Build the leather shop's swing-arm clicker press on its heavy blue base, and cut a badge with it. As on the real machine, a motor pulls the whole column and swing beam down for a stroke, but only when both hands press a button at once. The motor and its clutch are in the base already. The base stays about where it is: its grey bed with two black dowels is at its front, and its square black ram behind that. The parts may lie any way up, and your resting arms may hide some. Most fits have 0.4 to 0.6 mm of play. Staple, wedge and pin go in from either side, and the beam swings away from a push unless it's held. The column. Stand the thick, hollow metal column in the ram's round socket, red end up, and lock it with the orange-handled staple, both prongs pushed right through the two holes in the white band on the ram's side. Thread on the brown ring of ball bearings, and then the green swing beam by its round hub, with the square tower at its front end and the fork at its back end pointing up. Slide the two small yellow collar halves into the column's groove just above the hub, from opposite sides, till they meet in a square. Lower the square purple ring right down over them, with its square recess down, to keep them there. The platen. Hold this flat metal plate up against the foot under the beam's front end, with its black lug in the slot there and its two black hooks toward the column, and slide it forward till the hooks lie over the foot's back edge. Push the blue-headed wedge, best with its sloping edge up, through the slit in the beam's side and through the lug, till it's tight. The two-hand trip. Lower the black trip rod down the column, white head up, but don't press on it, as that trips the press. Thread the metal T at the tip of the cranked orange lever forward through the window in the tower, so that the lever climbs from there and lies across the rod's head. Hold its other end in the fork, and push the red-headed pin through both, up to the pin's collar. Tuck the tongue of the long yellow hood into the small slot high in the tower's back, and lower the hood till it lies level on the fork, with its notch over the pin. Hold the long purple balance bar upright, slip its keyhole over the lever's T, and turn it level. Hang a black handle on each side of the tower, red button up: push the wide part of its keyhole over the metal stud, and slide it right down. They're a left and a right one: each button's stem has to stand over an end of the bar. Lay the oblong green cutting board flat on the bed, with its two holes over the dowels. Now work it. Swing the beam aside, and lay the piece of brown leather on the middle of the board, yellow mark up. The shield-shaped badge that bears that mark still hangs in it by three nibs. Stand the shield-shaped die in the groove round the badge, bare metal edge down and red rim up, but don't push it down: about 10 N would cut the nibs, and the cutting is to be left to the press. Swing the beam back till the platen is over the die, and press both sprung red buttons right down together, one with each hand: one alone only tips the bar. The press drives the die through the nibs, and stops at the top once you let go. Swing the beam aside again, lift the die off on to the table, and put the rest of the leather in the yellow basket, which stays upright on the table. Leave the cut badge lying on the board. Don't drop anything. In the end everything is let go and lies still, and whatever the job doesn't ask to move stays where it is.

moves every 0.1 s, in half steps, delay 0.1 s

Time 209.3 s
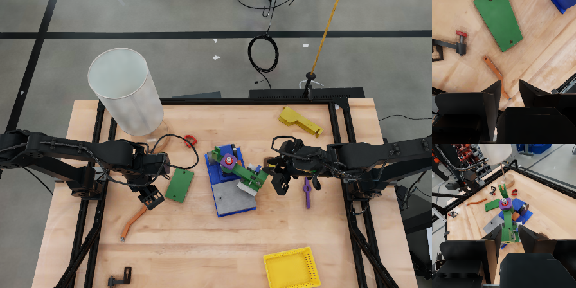C566 R535713328427565520548528583027 L442739310506597477564479427028

R562494476480486503500 L486528488492498526500
R554496479483486500500 L487526490494498522500
R544496482486488501500 L486528491492498523500
R539496486487492502500 L484528489492498526500
R532498489488494501500 L484524489492500523500
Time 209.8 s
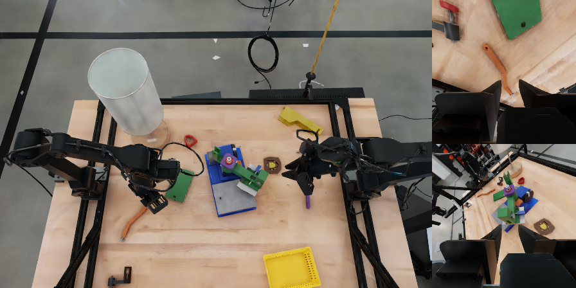C566 R548711323425566502539541582027 L439746308486595471569488428028

R515498494 L487520490494500519500
R506500498 L491518492495498516500
L492516493495498514500
L494514495497498512500
L495510496499500508500
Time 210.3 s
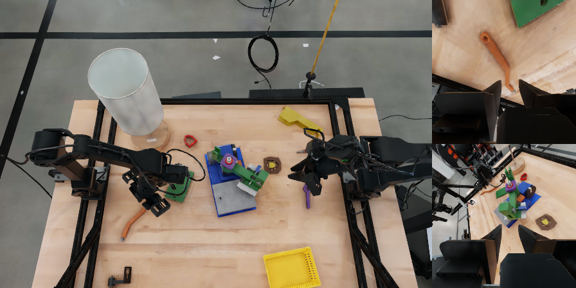C566 R551711322424565498536545582027 L436751306472590467571496429028

L498508497498500507500
L495508496498498507500
L495508496498498507500
L495508496498498507500
L498506497498500507500
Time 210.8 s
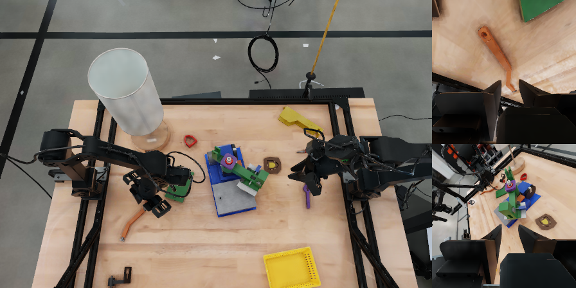C566 R551711322424565498536545582027 L435753305467588465571499430028

hold
hold
hold
hold
L495514494
L489526488
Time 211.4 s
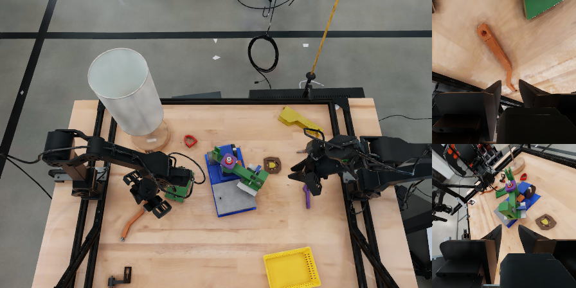C566 R551711322424565498536544582027 L434754304464586464572500430028

L487524490
L491518492
L491516492
L491516492
L494514495
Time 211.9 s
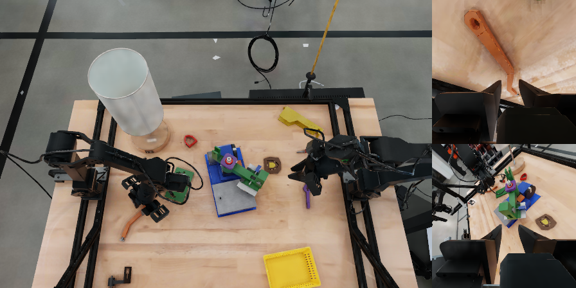C566 R551711322424565498536544582027 L432759302465586464571500430028

L498510497
L498508497
L496508495
L495510496
L495510496
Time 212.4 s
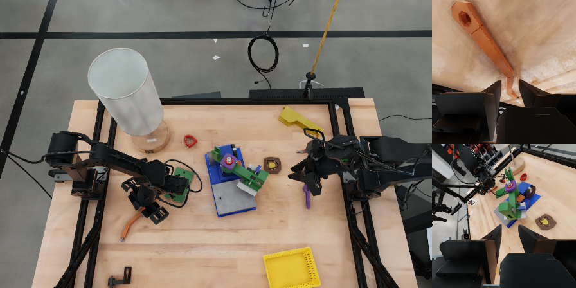C566 R551711322424565498536544582027 L431762301465586464571500430028

L496506498
L496502498
hold
hold
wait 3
L500500500500500500472
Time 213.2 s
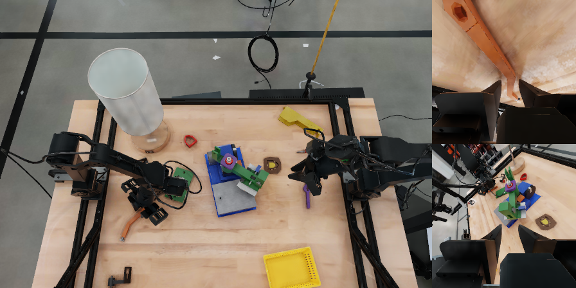C566 R551711322424565498536544582027 L430763301465586464572500430028

L500500500500500500472
L500500500500500500485
L500500500500500500489
L500500500500500500489
L500500500500500500489
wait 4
L500480500
L500462500
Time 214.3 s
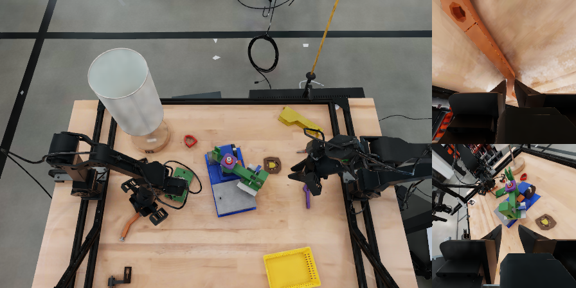C566 R551711322424565498536544582027 L430762301465586464572500430011

L519448508507500490490
L536444515514502479490
L551452522518502471490
L557462523520500467490
L557466523520498467490
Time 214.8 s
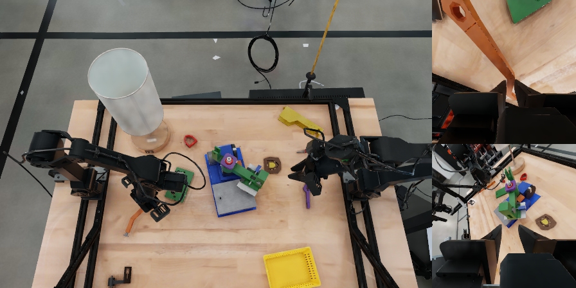C566 R551711322424565498536544582027 L438750304477593473571497429011

L557464523520498467490
L557466523520496467490
L557466523519494466490
L557466523518492464490
L557466523516492465490
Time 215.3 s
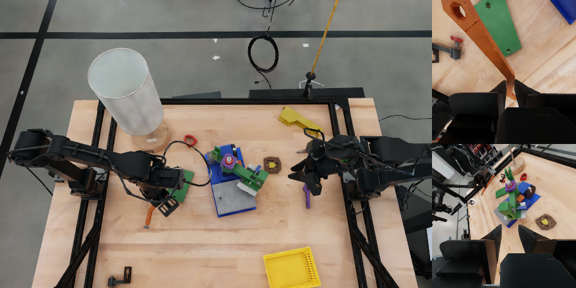C566 R551711322424565498536544582027 L452742309506599490571489431011

L557464523515490466490
L555466524515488466490
L555464524514486465490
L555466524514486465490
L554466522512486466490
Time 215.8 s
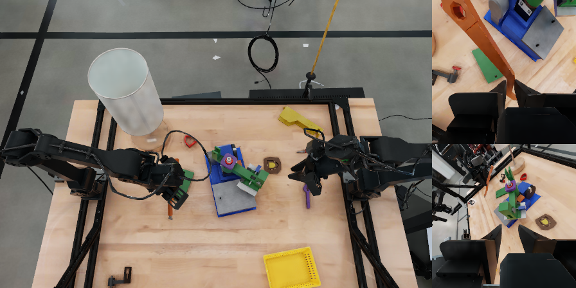C566 R551711322424565498536544582027 L466734315535594505572476435012

L554466522512484466490
L554466522509482466490
L552466523509482466490
L551466525508482467490
L551466525506482465490
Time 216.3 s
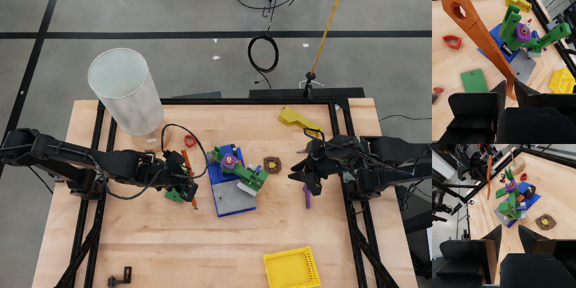C566 R551711322424565498536544582027 L480726321559578520572460442012

L552468523505480466490
L551470525506480468490
L552468526505478466490
L552470529503478468490
L553470531504476469490
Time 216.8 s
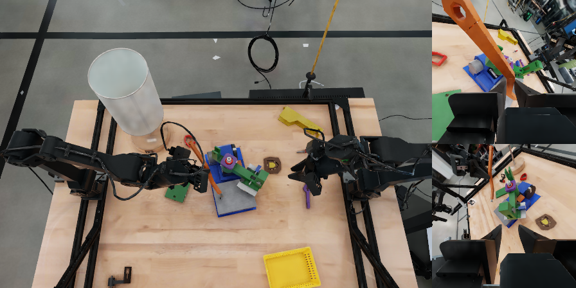C566 R551711322424565498536544582027 L493718327574557535566443452012

L554472532504476469490
L534482519503484480490
L527494520503486490490
L529498526505486494490
L530500527505484494490
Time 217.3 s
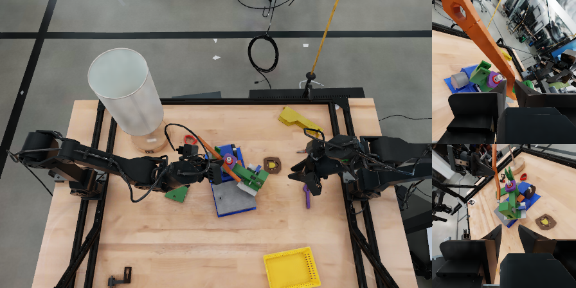C566 R551711322424565498536544582027 L503715333576543549563433460012

L524500522504488495490
L514500512502492496490
L511506504
L511512502500498497490
L512512499
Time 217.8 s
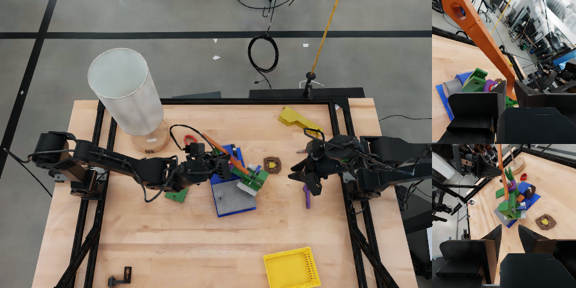C566 R551711322424565498536544582027 L508716337574539556564432463012

L507510500499498498490
L506508498499498498490
L507506500
L507508500500500497490
L507508500
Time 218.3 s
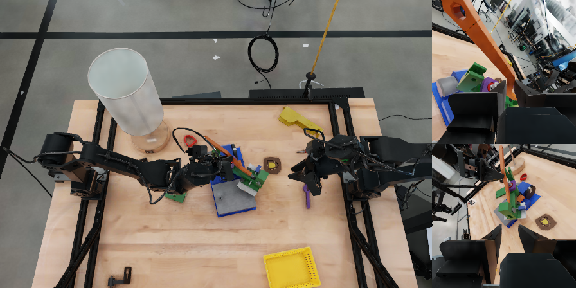C566 R551711322424565498536544582027 L510718337574537556562431464012

L503506500
hold
hold
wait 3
L503502498499498498490
L508502497498498497490
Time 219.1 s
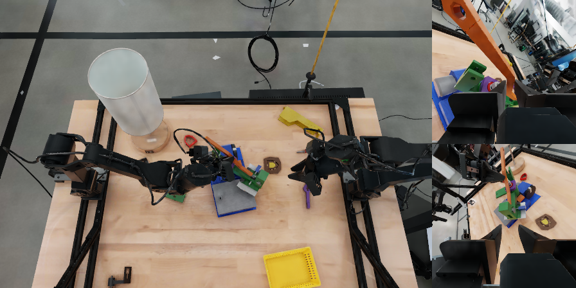C566 R551711322424565498536544582027 L510719337574537556562430464012

L509502496499498496490
L509500496498498494490
L510502493
L510500493499498496490
L506500495
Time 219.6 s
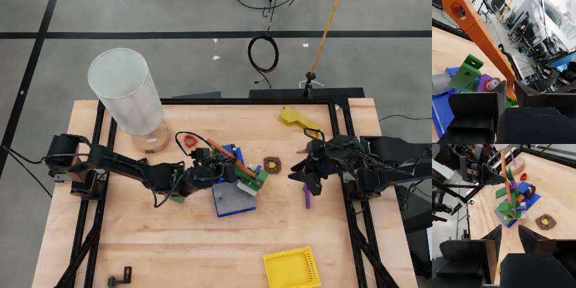C566 R551711322424565498536544582027 L512720336574535557560428466012

hold
hold
hold
L505500496
L509502496496502498490
L509502498
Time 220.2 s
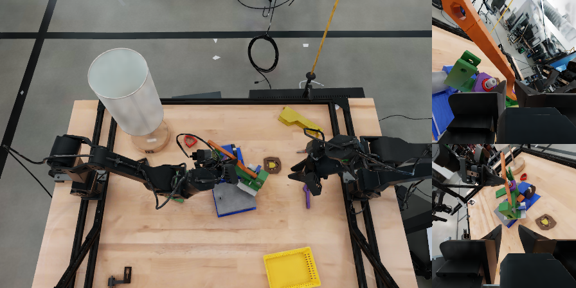C566 R551711322424565498536544582027 L513720335574534557560427466012

L504500499
L502500499
L502500499
L500500497
L501498494
L501498494
L502498496
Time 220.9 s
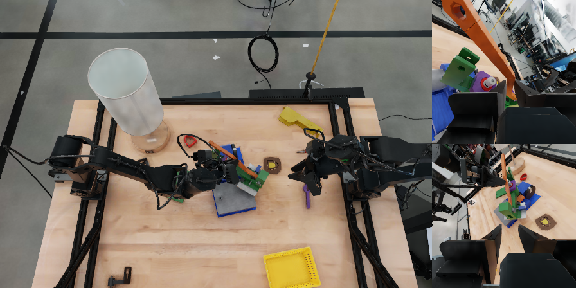C566 R551711322424565498536544582027 L514720335574535557559427467012

hold
L503500500
hold
L503500500
L506500498499500498490
L509502496
L507500492499500498490
L505500494
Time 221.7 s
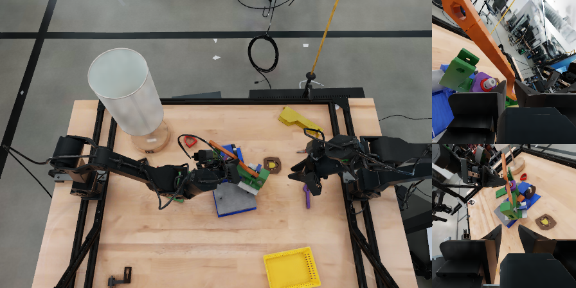C566 R551711322424565498536544582027 L515720336574534558560426468012

L502502496
L502500496
L502500496
L502500496
L502500496
L502500496
L502500496
L502500496
L502500496
L502500496
L502500496
L502500496
L502500496
L502498496
L500500497
L499500498500500503490
hold
L499498498
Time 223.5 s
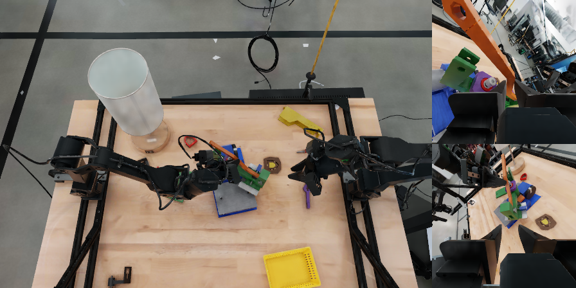C566 R551711322424565498537544582027 L515721335573535558560427468012

L502498496
L504498499499498498490
L506500498
hold
L500500497
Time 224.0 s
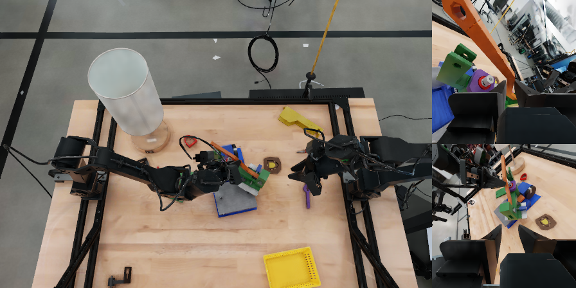C566 R551711322424565498537544582027 L516721335574535558560426469012

L499500496
L499500496
L500500497
hold
L502502499
L503500500
L502500503
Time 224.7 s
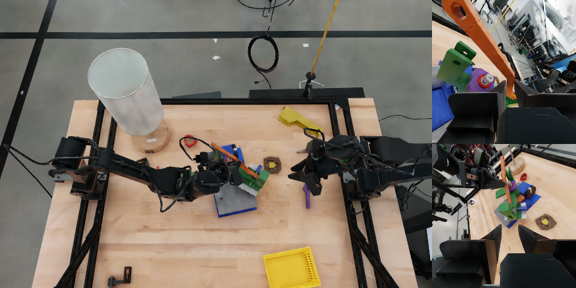C566 R551711322424565498537544582027 L516721334573535558560426469012

hold
hold
L500500497
L502500496499500498490
hold
hold
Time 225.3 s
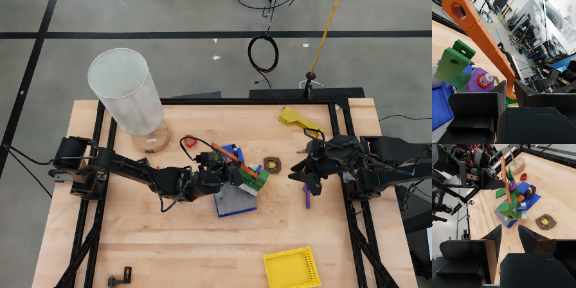C566 R551711322424565498537544582027 L516721334574535558560426469012

hold
hold
L503502498498502497490
L508504497496502495490
L509506496497500492490
L509508496497500492490
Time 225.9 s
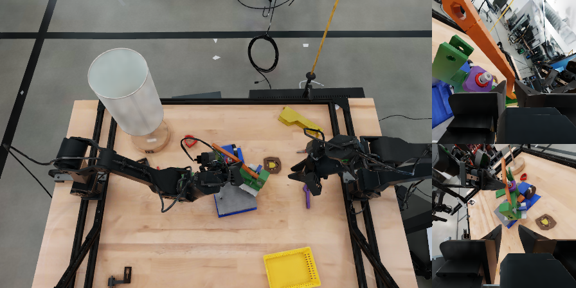C566 R551711322424565498537544582027 L517721333575534557557424470012

L506506498
L506504498498500497490
L506504498496500495490
L506504498496500495490
L506506495498500494490
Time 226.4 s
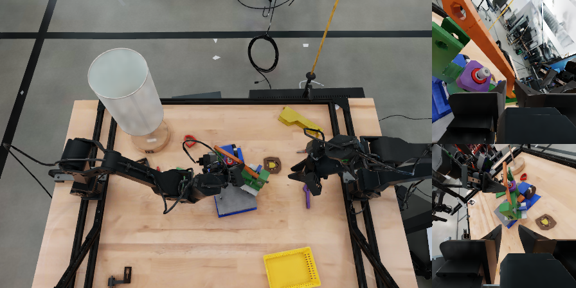C566 R551711322424565498537544582027 L519722333576532556554420472012

L506506495498500494490
L504506499
hold
hold
hold
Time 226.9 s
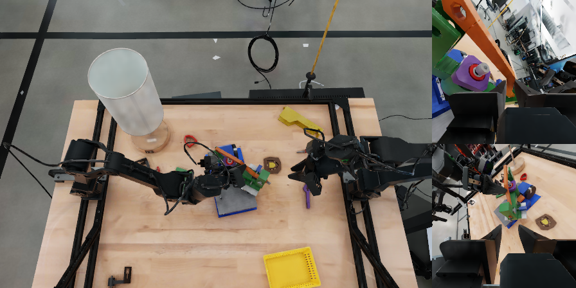C566 R551711322424565498537544582027 L520723332577530556551418473012

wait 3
L500502500498500497490
L498502501
L499504498496502495490
L498504501
L498504501498500497490
L500502500
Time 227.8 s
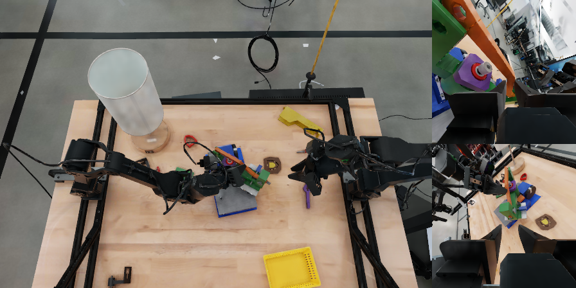C566 R551711322424565498537544582027 L520724332579529555548416474012

hold
hold
L500500500499500498490
L499502498
L499500498
L498502497
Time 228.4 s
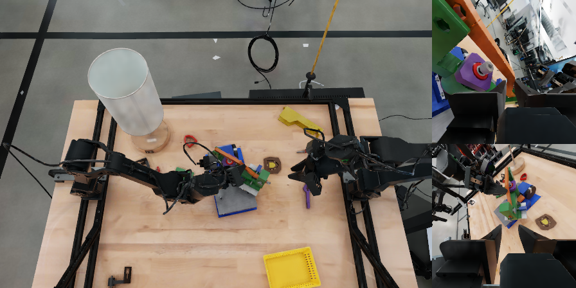C566 R551711322424565498537544582027 L520724332579528555548416475012

hold
L500500500
hold
L501498502
L500500500499500496490
L500502500498500494490
hold
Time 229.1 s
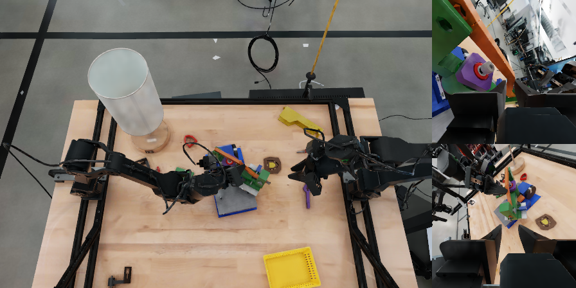C566 R551711322424565498537544582027 L520724332579527555546415475012

hold
hold
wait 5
L498502501499500498490
L499502498498500497490
L497504500496500495490
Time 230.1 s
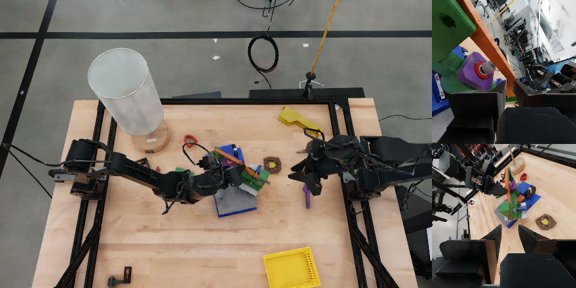C566 R551711322424565498537544582027 L520725332580526554545414476012

L498504501496500495490
hold
hold
hold
hold
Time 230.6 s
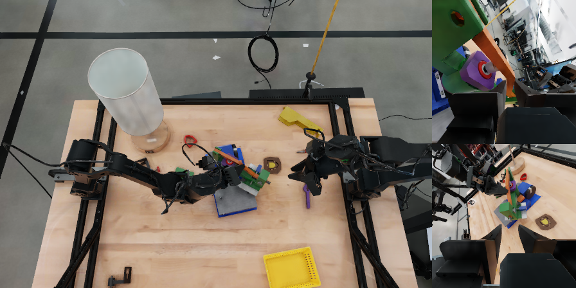C566 R551711322424565498537544582027 L519725332580525554543412478012

hold
R505508506495508496500
R512516513488514491500
R518524521482522489500
R522526526479526488500
R522528526478528487500
R521528524476530488500
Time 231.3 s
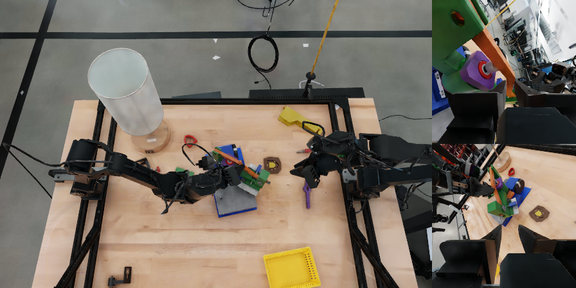C566 R555716327430571502553551568027 L519725332580525554543412478012

R521528524477530490500
R521526524479530488500
R522526523479530488500
R521526522477530490500
R518526521478532491500
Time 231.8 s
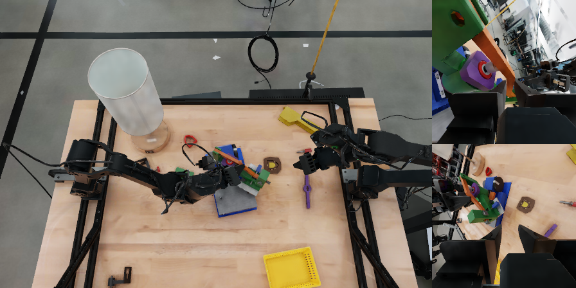C566 R560722333438578505573555541027 L519725332580525554543412478012

R518524521478532491500
R520524523478532491500
R520524523478532491500
R518524521480532493500
R518522521480532493500
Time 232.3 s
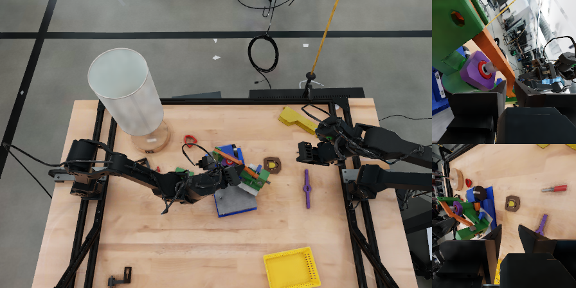C566 R565728339446584506584554509027 L519725332580525554543412478012

R518522521481532494500
R519524518481532494500
R519524518481534494500
R517522520481534494500
R517522520481534494500
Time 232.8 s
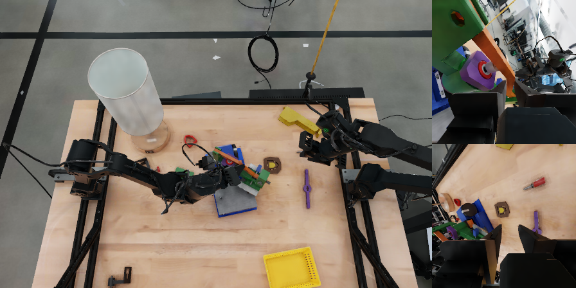C566 R570734345452588507584548476027 L519725332580525554543412478012

R517522520479534496500
R517522520479534496500
R517520520479532496500
R516522518482534496500
R517520520482534496500
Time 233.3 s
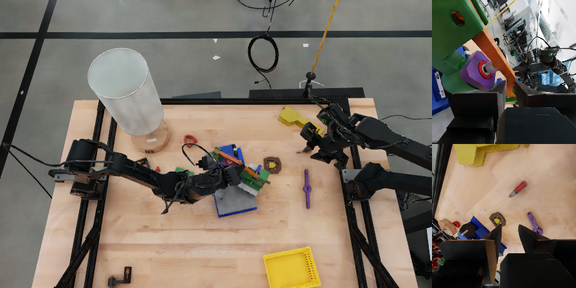C566 R574739350458591505575538445027 L519725332580525554543412478012

R518522517480534497500
R517520520480534497500
R516522518480534497500
R516520518482534499500
R516520518482534499500
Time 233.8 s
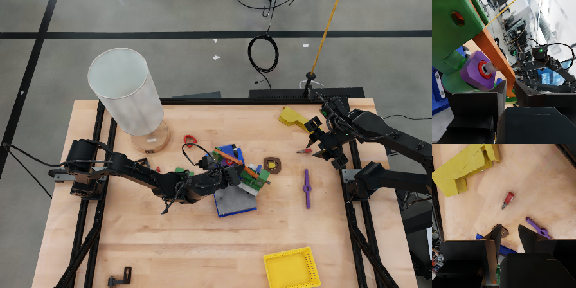C566 R578745355462592502555525420027 L519725332580525554543412478012

R516522518482534499500
R514520519482534499500
R515518516483530498500
R510512510489520498500
R507510510490516500500
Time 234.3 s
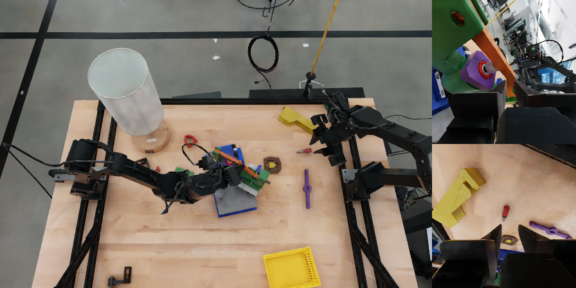C566 R583750359463593499531511406027 L519725332580525554543412478012

R506508511491516502500
R507508510493514500500
R506506508494512499500
R504506505494508499500
R502504503496508501500
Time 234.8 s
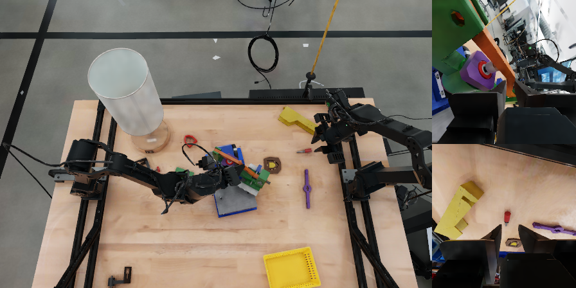C566 R584752361463593497520505402027 L519725332580525554543412478012

R504504505496510501500
R505506506494510499500
R504506505494508499500
hold
hold
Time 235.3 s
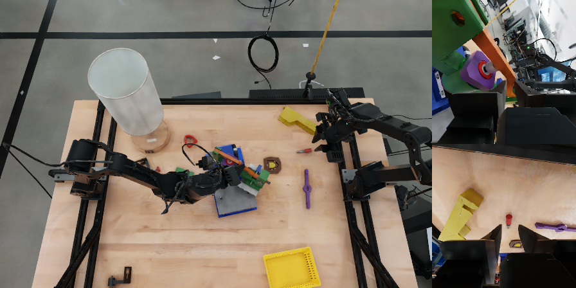C566 R585753362463593496513501401027 L519725332580525554543412478012

hold
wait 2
R493516498
R486528498501498502500
R489526498
R493520500
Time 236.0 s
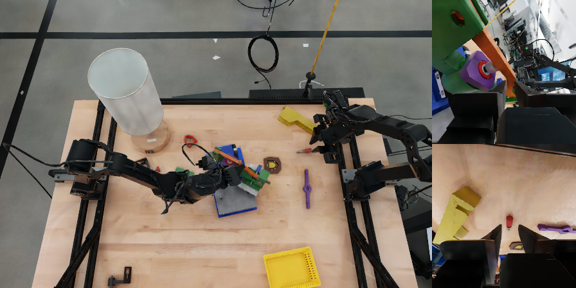C566 R583756362463593496513502401027 L519725332580525554543412478012

R494518499
R493518498
R494514499
R497510500
R497508500
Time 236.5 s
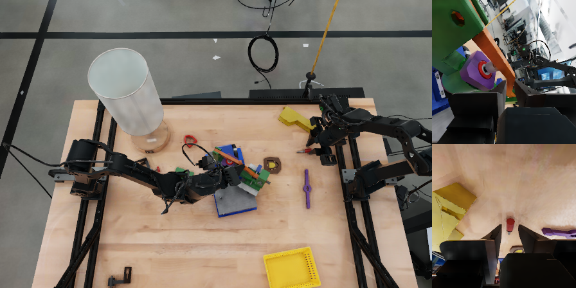C566 R582760362462593496514502401027 L519725332580525554543412478012

R499510498
R499510498
R497510500
R497508500
R499504498
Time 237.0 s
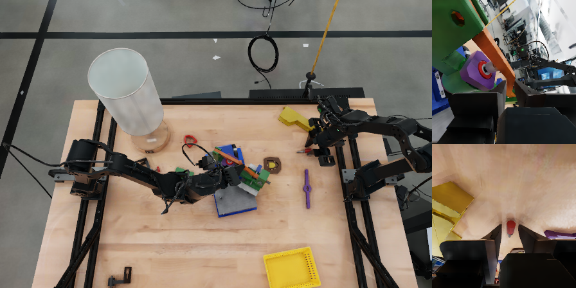C566 R581762362462593496514502401027 L519725332580525554543412478012

hold
hold
hold
R503502500500500503473
R500500500500500503473
R502500499500500500485
